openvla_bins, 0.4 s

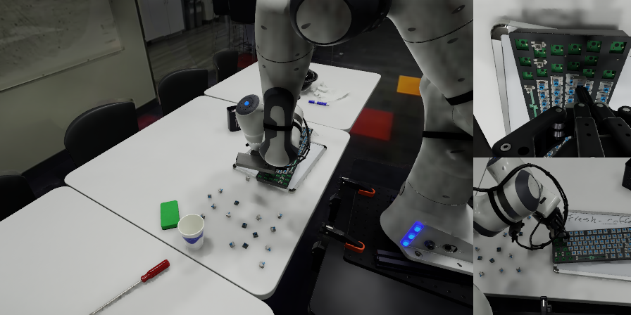R 130 25 983, 30 50 82, -88 -19 43, 2. Camera 689, -2 -80 -60

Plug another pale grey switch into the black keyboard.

128 128 128 127 128 128 1
